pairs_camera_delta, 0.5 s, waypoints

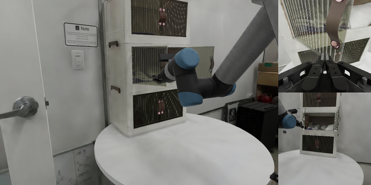R 106 -54 849, -20 21 96, 97 -6 22, 1. Camera 471, -1 -98 -21

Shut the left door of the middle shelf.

position x=+10 y=-32 z=+141 rotation rx=+1.8 ry=-8.8 rz=-1.4 grip=-1
